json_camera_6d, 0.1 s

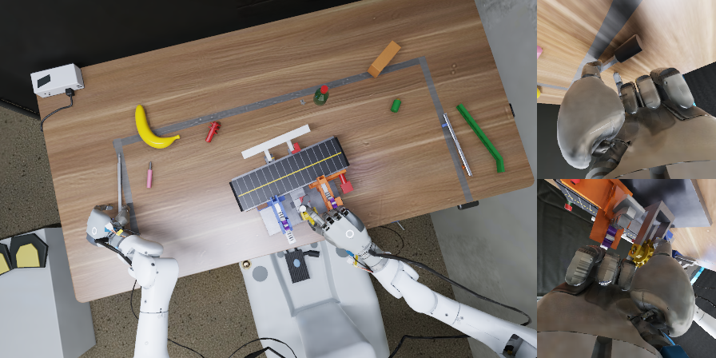R 116 98 1003, -48 -45 75, 28 73 62, 51, tips -67 -135 231, -66 -199 231, -28 -145 132, -7 -147 129, 13 -153 122. L -459 88 1103, 2 -12 99, -100 6 3, 27, tips -66 149 217, -68 187 219, -33 152 123, -12 154 120, 8 159 113. Camera 1133, 0 -11 -99
{"right": {"position": [0.116, 0.098, 1.003], "rotation": [0.829, -0.512, 0.225, 0.282, 0.730, 0.622], "gripper": 0.051, "thumb": [-0.067, -0.135, 0.231], "index": [-0.066, -0.199, 0.231], "middle": [-0.028, -0.145, 0.132], "ring": [-0.007, -0.147, 0.129], "little": [0.013, -0.153, 0.122]}, "left": {"position": [-0.459, 0.088, 1.103], "rotation": [0.067, 0.991, 0.114, -0.998, 0.064, 0.029], "gripper": 0.027, "thumb": [-0.066, 0.149, 0.217], "index": [-0.068, 0.187, 0.219], "middle": [-0.033, 0.152, 0.123], "ring": [-0.012, 0.154, 0.120], "little": [0.008, 0.159, 0.113]}}

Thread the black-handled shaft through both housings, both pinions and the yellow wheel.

{"right": {"position": [0.116, 0.098, 1.003], "rotation": [0.829, -0.512, 0.225, 0.282, 0.730, 0.622], "gripper": 0.039, "thumb": [-0.067, -0.135, 0.231], "index": [-0.066, -0.200, 0.231], "middle": [-0.028, -0.145, 0.132], "ring": [-0.007, -0.147, 0.129], "little": [0.013, -0.153, 0.122]}, "left": {"position": [-0.457, 0.088, 1.112], "rotation": [0.062, 0.991, 0.115, -0.998, 0.059, 0.025], "gripper": 0.027, "thumb": [-0.066, 0.149, 0.217], "index": [-0.068, 0.187, 0.219], "middle": [-0.033, 0.152, 0.123], "ring": [-0.012, 0.154, 0.120], "little": [0.008, 0.159, 0.113]}}
